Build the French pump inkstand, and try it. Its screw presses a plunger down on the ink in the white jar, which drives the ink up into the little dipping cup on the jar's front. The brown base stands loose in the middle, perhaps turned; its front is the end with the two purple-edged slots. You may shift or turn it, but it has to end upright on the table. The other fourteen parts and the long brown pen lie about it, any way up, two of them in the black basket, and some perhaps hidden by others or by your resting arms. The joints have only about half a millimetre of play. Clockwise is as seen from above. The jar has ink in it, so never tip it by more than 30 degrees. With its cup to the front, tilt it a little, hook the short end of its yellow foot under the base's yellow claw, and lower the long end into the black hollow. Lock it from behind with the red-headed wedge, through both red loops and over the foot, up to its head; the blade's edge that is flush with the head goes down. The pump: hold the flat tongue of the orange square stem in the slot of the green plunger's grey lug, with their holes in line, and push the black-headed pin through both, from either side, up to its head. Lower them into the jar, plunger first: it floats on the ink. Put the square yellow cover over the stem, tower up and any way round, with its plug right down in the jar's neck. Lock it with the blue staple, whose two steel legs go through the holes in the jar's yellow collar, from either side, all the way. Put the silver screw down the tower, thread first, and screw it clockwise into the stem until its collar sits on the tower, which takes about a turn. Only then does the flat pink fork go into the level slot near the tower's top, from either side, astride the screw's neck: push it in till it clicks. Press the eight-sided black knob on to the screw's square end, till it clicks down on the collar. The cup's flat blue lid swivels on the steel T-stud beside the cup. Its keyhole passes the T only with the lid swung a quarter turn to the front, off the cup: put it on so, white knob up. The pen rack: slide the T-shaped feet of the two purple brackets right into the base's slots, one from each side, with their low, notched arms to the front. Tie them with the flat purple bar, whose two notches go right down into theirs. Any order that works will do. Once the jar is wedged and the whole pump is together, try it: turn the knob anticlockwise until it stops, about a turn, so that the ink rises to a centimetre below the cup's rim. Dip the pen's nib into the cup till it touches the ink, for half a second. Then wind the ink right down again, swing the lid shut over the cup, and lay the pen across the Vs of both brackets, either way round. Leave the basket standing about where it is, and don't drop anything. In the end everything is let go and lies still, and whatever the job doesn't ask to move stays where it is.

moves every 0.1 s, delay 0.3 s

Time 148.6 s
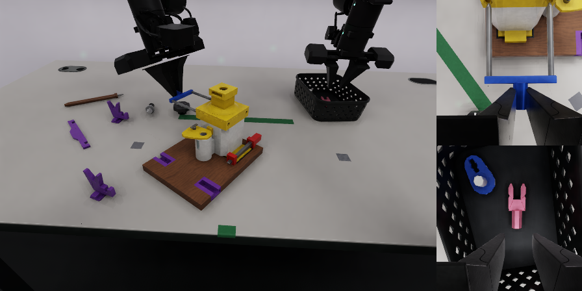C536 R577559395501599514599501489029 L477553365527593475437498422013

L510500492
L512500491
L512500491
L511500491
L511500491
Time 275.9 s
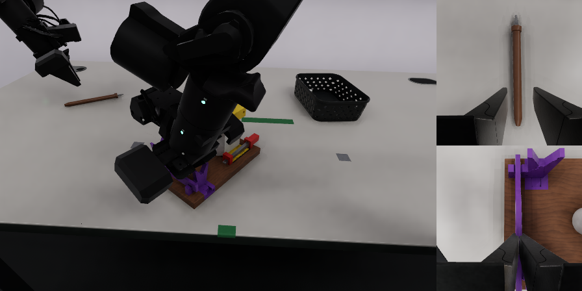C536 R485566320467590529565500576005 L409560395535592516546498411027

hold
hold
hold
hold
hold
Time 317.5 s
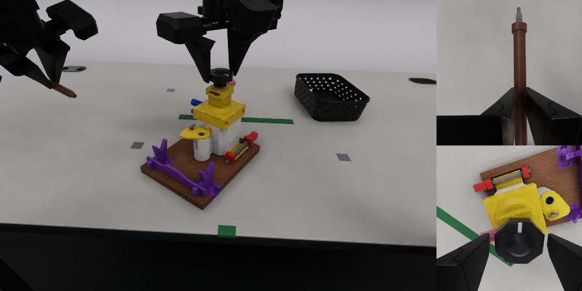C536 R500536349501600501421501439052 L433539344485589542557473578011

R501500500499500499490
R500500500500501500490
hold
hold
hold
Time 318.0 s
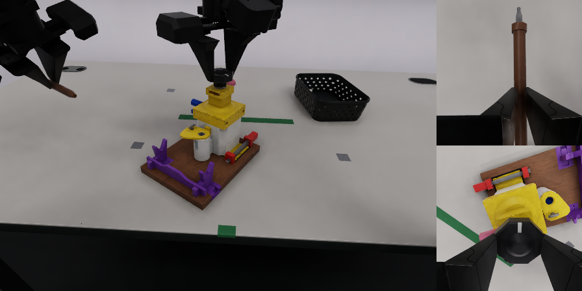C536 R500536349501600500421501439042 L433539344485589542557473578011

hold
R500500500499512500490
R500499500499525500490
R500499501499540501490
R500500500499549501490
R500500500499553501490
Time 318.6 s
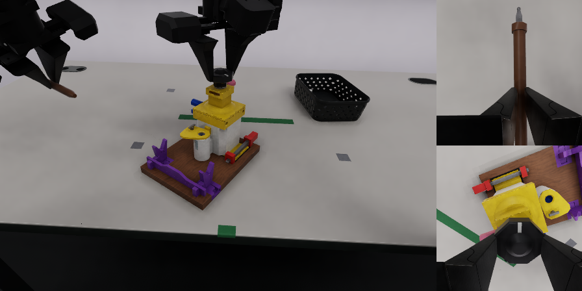C536 R500536349501600500415501448042 L433539344485589542557473578011

R500500499499553501490
R500500500499553501490
R500499500499553501490
R500499500499552501490
R499499500499552502490
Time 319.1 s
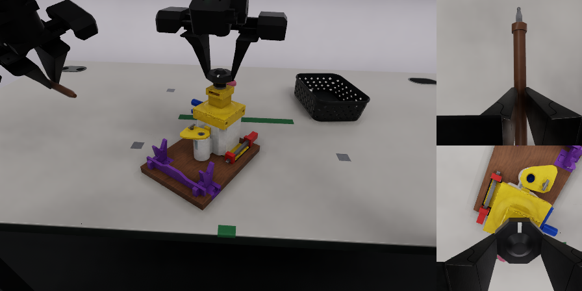C536 R501536349500600500404501530042 L433539344485589542557473578011

R499499500499552502490
R500499500498553501490
R500500500498553501490
R499499500499553501490
R499500500499552501490
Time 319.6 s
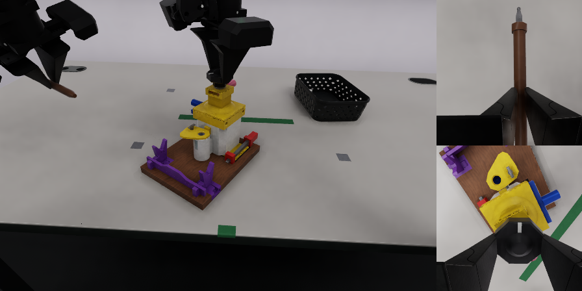C536 R502536349500600500465500594042 L433539344485589542557473578011

R499499501499553501490
R500500500499553502490
R500500500499553502490
R500500500499545501490
R499499501499536501490
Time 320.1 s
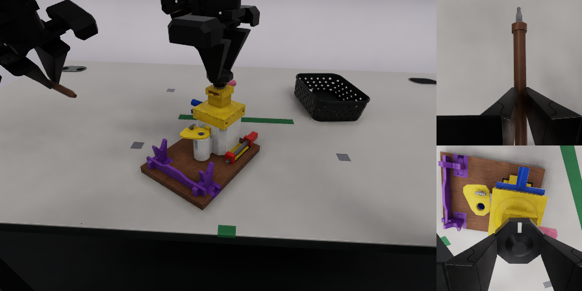C536 R502536348500600500545500590042 L433539344485589542557473578011

R499499500500518500490
R500500501500506500490
R500500501500500500516
R500500501500500500516
R500500500501500500512
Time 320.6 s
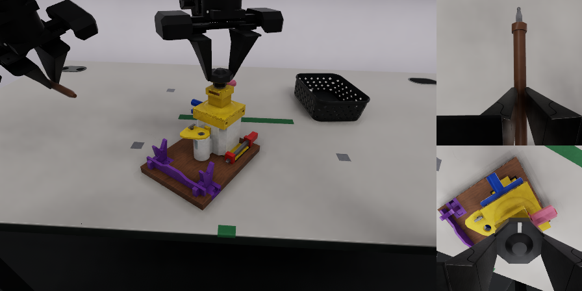C536 R502536347500600500591500540042 L433539344485589542557473578011

hold
hold
hold
hold
R500499501500488500500
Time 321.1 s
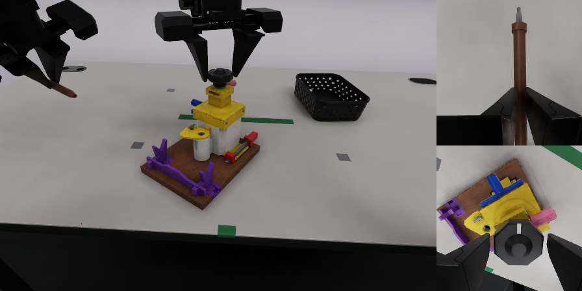C536 R502536347500600501591500541056 L433539344485589542557473578011

R500500500500476500500
R500500500501460499500
R500501500501452499500
R499500500501457499500
R499500499501465500500
R500500499501482500500
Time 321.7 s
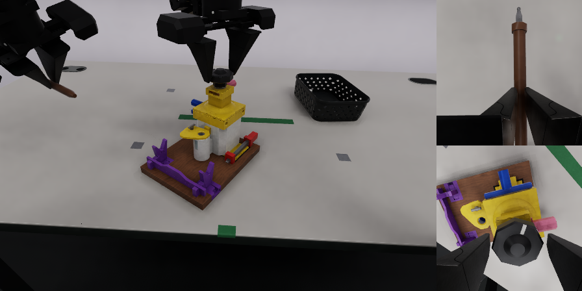C536 R502536348499600501569500572056 L433539344485589542557473578011

R500500499500494500500
R500499500500500500475
R500499500500500500475
R500500500500500500484
R500500500500500500490
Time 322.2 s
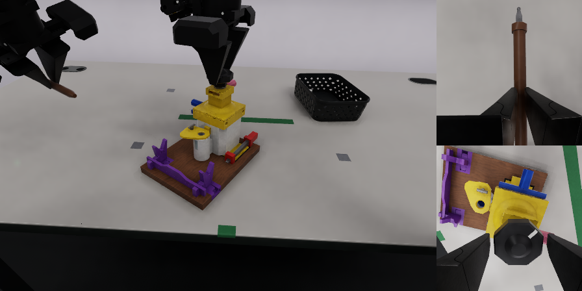C536 R502536348499600500536500593052 L433539344485589542557473578011

R500500499500500500490
R500500500500500500490
R500501500500512500490
R500500500500525500490
R500500500499541501490
R499500500498549501490
R500500500498552501490
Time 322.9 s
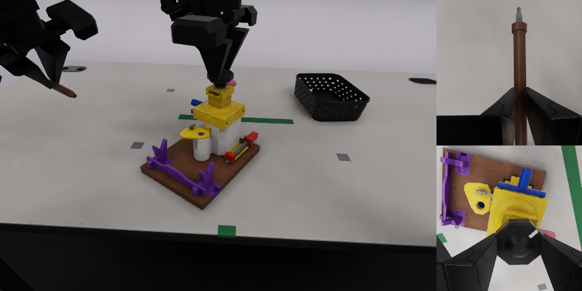C536 R502536348499600500544500590042 L433539344485589542557473578011

R500500500499552501490
R500500499499553501490
R499500500499553501490
R500500500498553501490
R499500500499552502490
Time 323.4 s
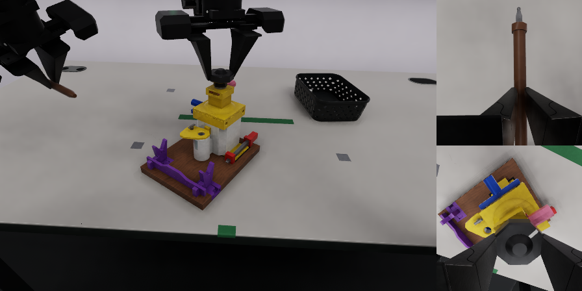C536 R502536347500600501597500526042 L433539344485589542557473578011

R499500500499552502490
R500500500498553501490
R500500500498553501490
R500500500499553501490
R500501500499553501490
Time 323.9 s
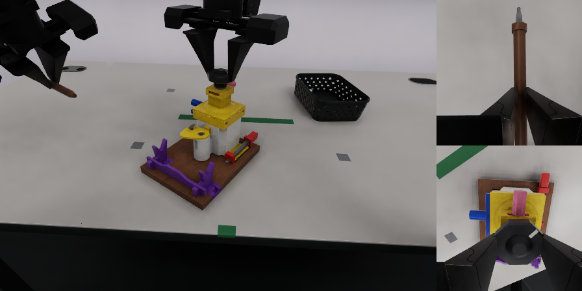C536 R501536347500600501579500439042 L433539344485589542557473578011

R499500499498553501490
R499500500498553501490
R499500500499553501490
R499500500499544501490
R500500500499535501490
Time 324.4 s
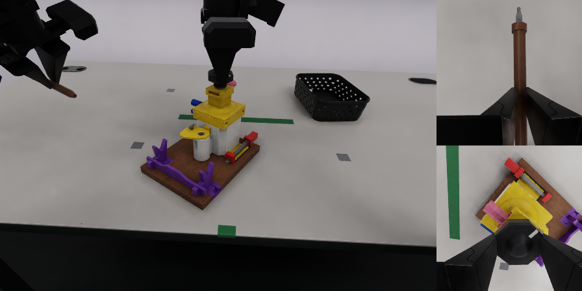C536 R500536348501600500500500400042 L433539344485589542557473578011

R500499500500518501490
R500500500500506500490
hold
hold
hold
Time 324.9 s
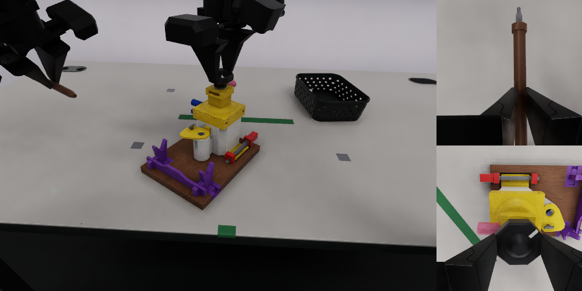C536 R500536348501600500444500417042 L433539344485589542557473578011

hold
R500500500500500500514
R500500500500500500510
R500500500500500500507
hold
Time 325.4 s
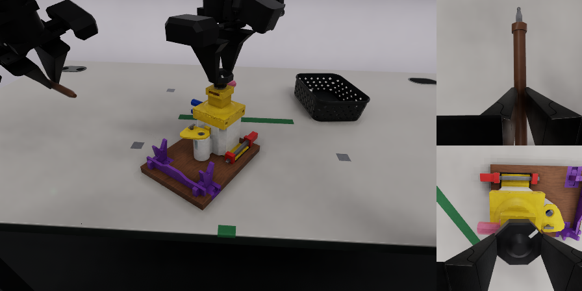C536 R500536348501600500444500417043 L433539344485589542557473578011

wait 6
R501487500
R502475500
R508478505501493499477
R514489510502486497477
R517497515503481496485
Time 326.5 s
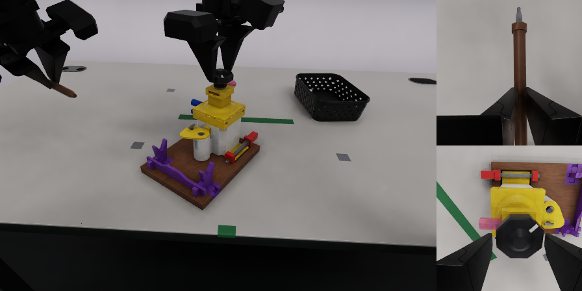C536 R499533349500600500444500417051 L433539344485589542557473578011

R519498515504480496500
R520499516504479496500
R519499516503480496500
R519499516503481497500
R519499516503480497500
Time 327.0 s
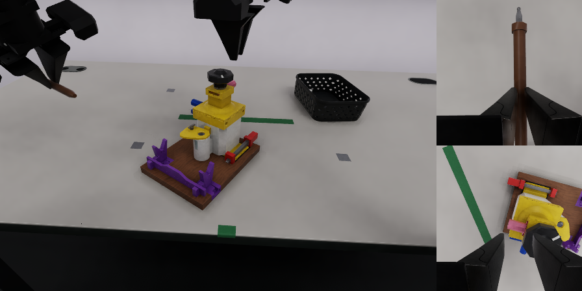C536 R507528354505600504468505405029 L433539344485589542557473578011

R519499516503480496500
R520498516503480496500
R520499515503480496500
R519500516503480496500
R519500516503480496500
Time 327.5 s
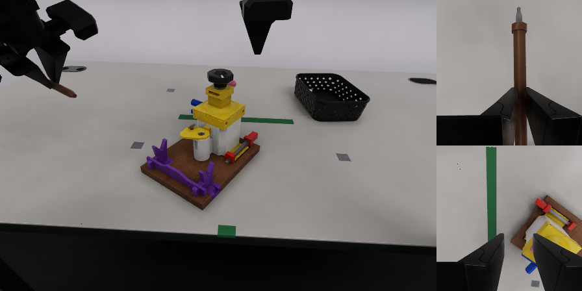C536 R517528362507599510502510401029 L433539344485589542557473578011

R519499516504480496500
R519500515503480496500
R519501515503480496500
R520502516503481496500
R519502516503480496500
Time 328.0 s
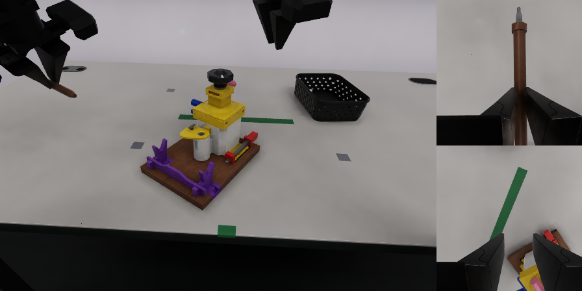C536 R526528368508598517534513407029 L433539344485589542557473578011

R518503516503480496500
R519503516503480497500
R519504516503480497500
R519505515503480496500
R518506515503480496500
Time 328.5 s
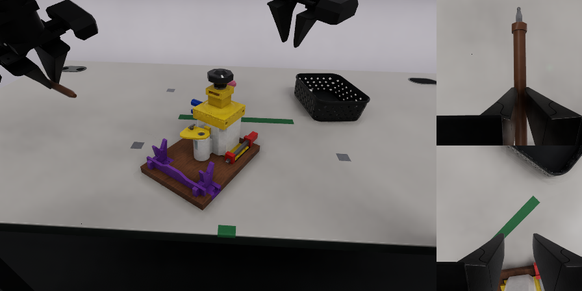C536 R537529377507597525567514427029 L433539344485589542557473578011

R519507516503480496500
R519508517503480496500
R518509516503480496500
R518510516503480496500
R518512515503480496500
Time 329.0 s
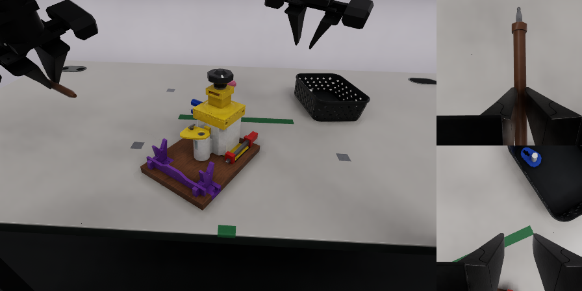C536 R547532385502595530588513455029 L433539344485589542557473578011

R518513516503480496500
R518514516503480496500
R518516516503480496500
R518517515502480496500
R519519516502480496500
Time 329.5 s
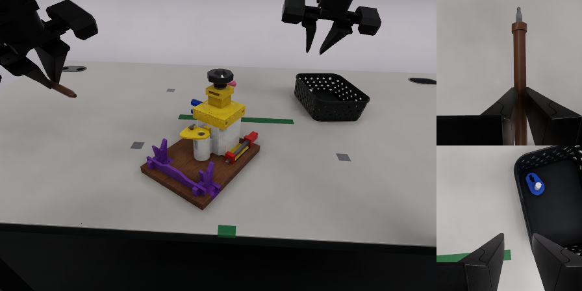C536 R557537393496594535599508488029 L433539344485589542557473578011

R518519516503480496500
R516520515503482497500
R512518512502484497500
R509516510502487498500
R505508506501493499500
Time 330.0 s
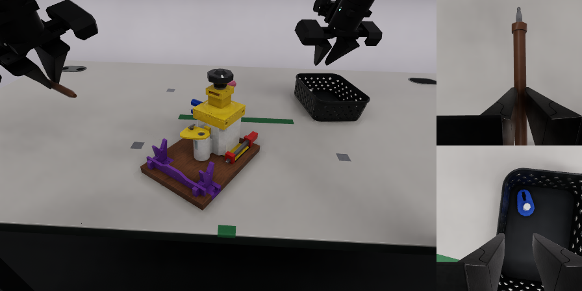C536 R566547400489593535597502522029 L433539344485589542557473578011

R502508504
R500509504500499500500
R500509505
R500508504
R500506503
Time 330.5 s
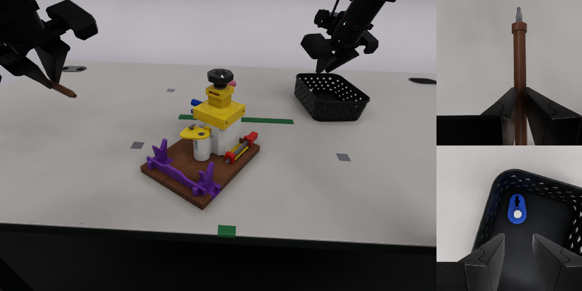C536 R570553404486593535593500536029 L433539344485589542557473578011

R500506502500499499500
R500506502
R500505503
R500504503
R500502501
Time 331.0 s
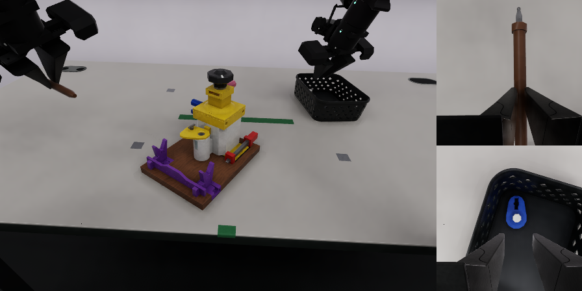C536 R570557405486593535593500537029 L433539344485589542557473578011

hold
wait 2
R498511504501500500500
R497518507502501500500
R497519507
R498515506
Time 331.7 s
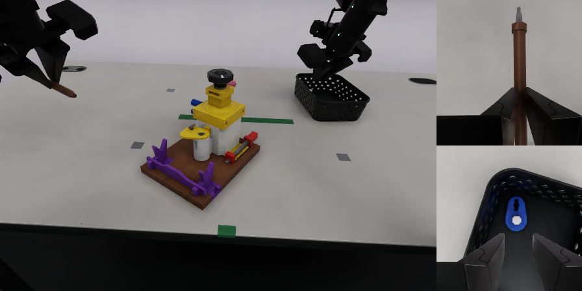C536 R570559406486593535593500538029 L433539344485589542557473578011

R498511506
R498510504
R499509504
R499505503
R499504502
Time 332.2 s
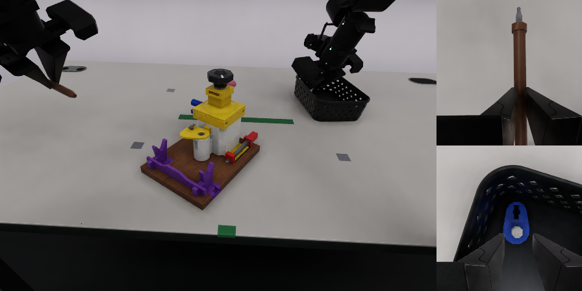C536 R569567409486592536593499537029 L433539344485589542557473578011

R499504503
R499505503
R499505502
R499505502
R499502501
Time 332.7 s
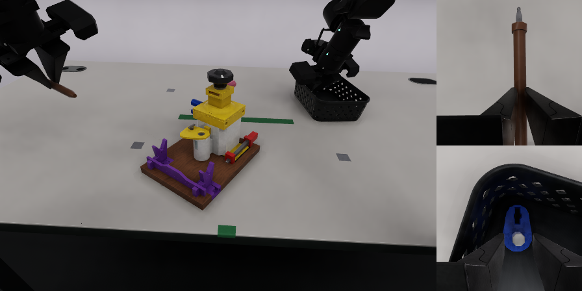C536 R568570410486592536593499537029 L433539344485589542557473578011

hold
R500500500500501500472
R500500500500501500472
R500500500500500500483
R500500500500500500491
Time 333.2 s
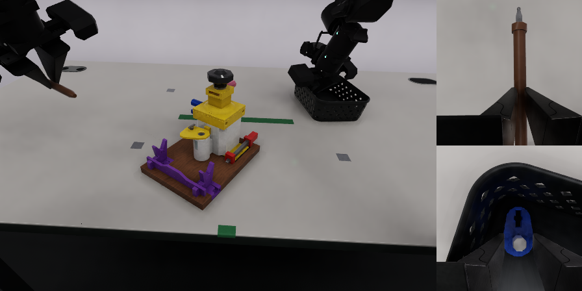C536 R568571411486592536593499537024 L433539344485589542557473578011

R500500500500500500491
R500500500500500500491
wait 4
R501486500 L495496500500508502491
R501471499 L490493500500515504491
R500463498 L488492500500519505491
R501462497 L489492500500519505491
R501478497 L493495500499512503491
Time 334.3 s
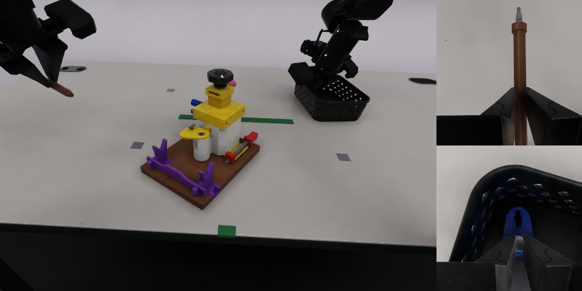C536 R568568411487592536593499536010 L432538344486589543562474574011

R502481489499502501491 L493494500500512504491
R505479481498504501491 L491493500500516504491
R507477474497505501491 L489492500500520506491
R508481470496505501491 L489491500500520506491
R507485468496505501491 L489491500500519505491
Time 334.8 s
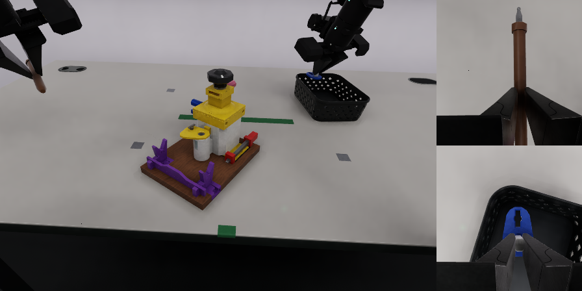C536 R569554408487592536594500535010 L428534344493589545580478555011

R506485468496505501491 L488492499499519505491
R504486468496506501491 L489491500499520506491
R502486467496507501491 L489491500500520506491
R501487466496507500491 L489491500500520505491
R500489466495507500491 L489492500499520505491
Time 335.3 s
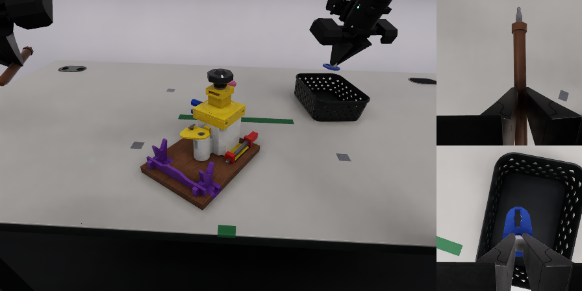C536 R572544395488594533596503527010 L423531343501589546595484528011

R496491466496508500491 L489492500499520506491
R494492465496509500491 L489492500500520506491
R491493466496509500491 L489492499500519505491
R488494467496509500491 L488491499499519505491
R484496469497509499491 L493495500499512503491
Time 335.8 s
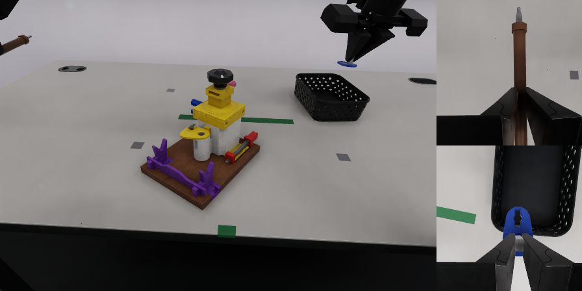C536 R571537377492596527599505513010 L416526343510590543599494490011

R483498469497509499491 L498499500500504501491
R480499470497509499491
R479500471498510499491
R476500474499510498491
R476500474499510498491
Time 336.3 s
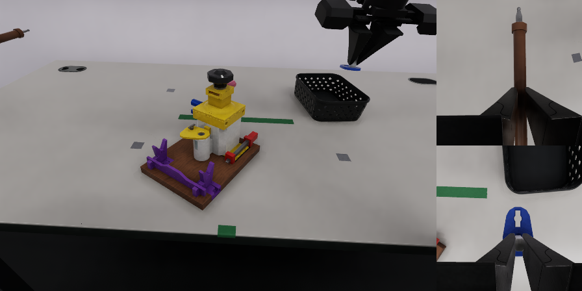C536 R563534361497597523600503498010 L412524342515590540596498470011

R475500475499509498491
R474500476499509498491
R473501478500509498491
R472501479501509498491
R470502481501509498491
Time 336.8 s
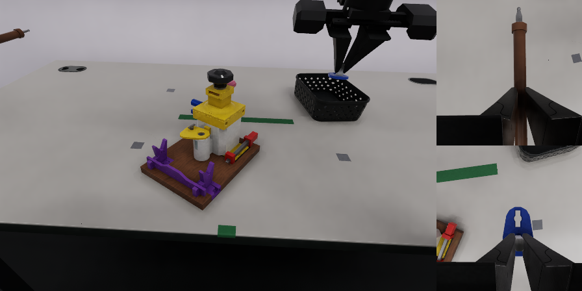C536 R551533348505598521598499482010 L412524342515590540596498471011

R469502483501509499491
R469503486502508499491
R468504488502508499491
R467505489502507499491
R467505490502506499491
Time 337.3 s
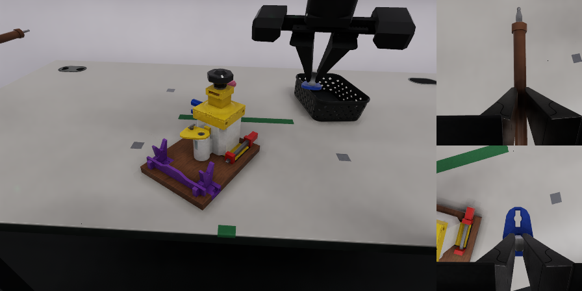C536 R537534340511597522595496468011 L412524342515590540596498471011

R466505493503506499491
R465506495503506499491
R465507496503506499491
R466507497503506499491
R466508498503505499491
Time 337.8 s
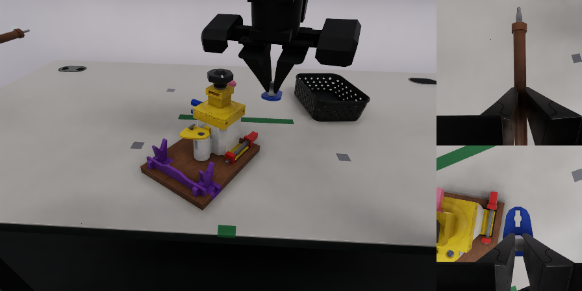C536 R519537334517595525590496456011 L412524342515590540596498471011

R466508499503505500491
R466509501502504500491
R466509501502504500491
R479505501
R483505501502502500491
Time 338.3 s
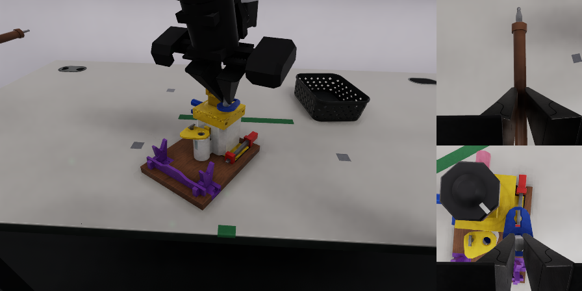C536 R501541334520594529585498448011 L412524342515590540596498471011

R482505502502502500491
R480506502502502500491
R487504501
R492506501
R495508500
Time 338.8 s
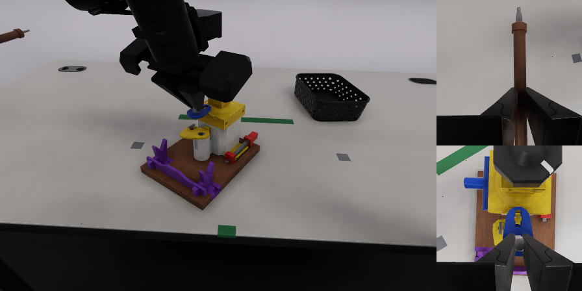C536 R490545335521593531583499445011 L412524342515590540596498471011

R495509500500501500491
R496507500
R496505500
R497505500
R496506500
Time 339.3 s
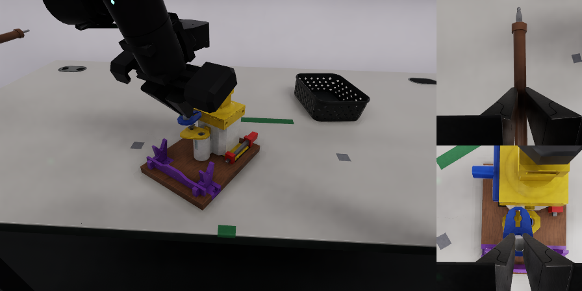C536 R487548335523592531582499443011 L412524342515590540596498471011

R497506500
R498504500
R499502500
hold
hold
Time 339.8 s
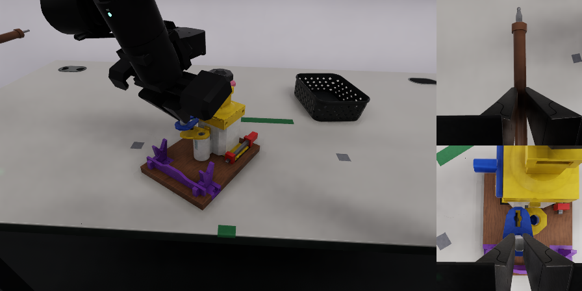C536 R486551335523592531582499443011 L412524342515590540596498471011

hold
R499502500501501500491
R500504500
R501505500
R500505500
R500505501
R500506500
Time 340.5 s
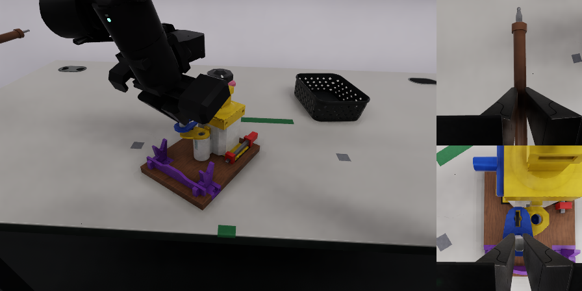C536 R485552335523592532582500442011 L412524342515590540596498471011

R501506500
R501506500
R501504500
R501502500
hold
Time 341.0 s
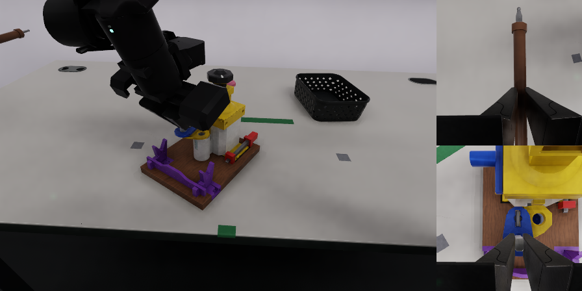C536 R485554335523592532582500442011 L412524342515590540596498471011

hold
R500500500500500500514
hold
hold
R500500500500500500493
R502500499501493500491
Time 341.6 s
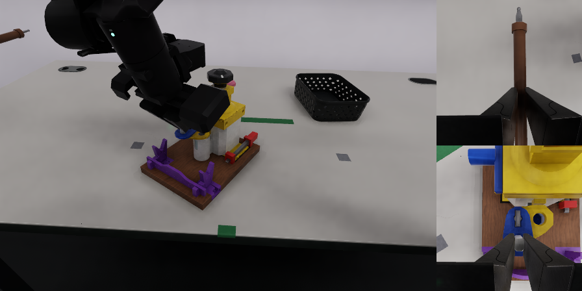C536 R485555335523592532582500442016 L412524342515590540596498471011

R504500497501486500493
R505500498501482500500
R505500499500482500500
R506500499500482500500
R507500500501482500500
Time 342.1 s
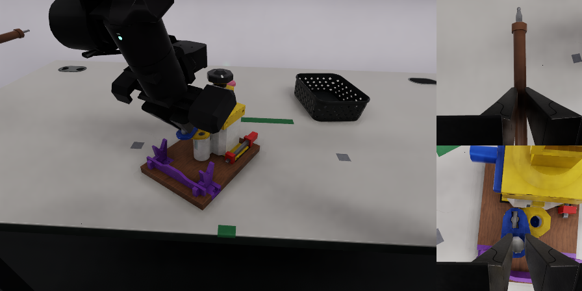C536 R487555334519592535588500452015 L412524342515590540596498471011

R507500501501482500500
R506499502501482500500
R505500503501482500500
R505500503500482500500
R504500504500483500500
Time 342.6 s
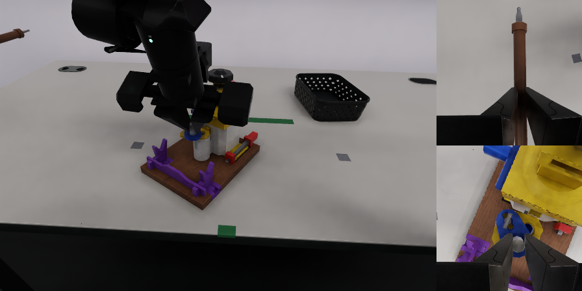C536 R490555334507592539598500482015 L412524342515590540596498471011

R504499504501485500500
R503499503501489500500
R502499503500493500500
R502499505500495500500
R502500504500496500500
